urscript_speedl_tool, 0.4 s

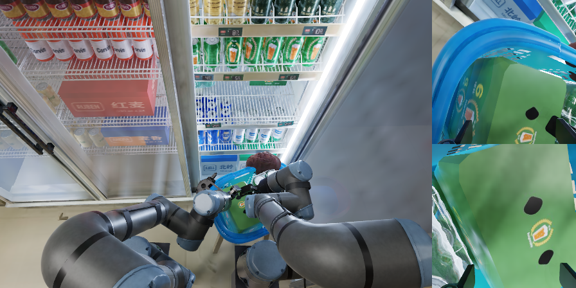R 166 1048 409, -47 88 5, -88 -47 -9, 87. L 79 1019 375, 30 89 34, 67 -46 59, 87. Camera 984, 2 84 54, 100 -2 0

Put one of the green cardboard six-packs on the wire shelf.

speedl(in_tool([-0.023, -0.016, 0.024, 0.17, -0.25, 0.58]), a=5) # right
rq_move(0) # right
speedl(in_tool([-0.010, 0.005, 0.035, 0.02, 0.01, 0.05]), a=5) # left
rq_move(2) # left
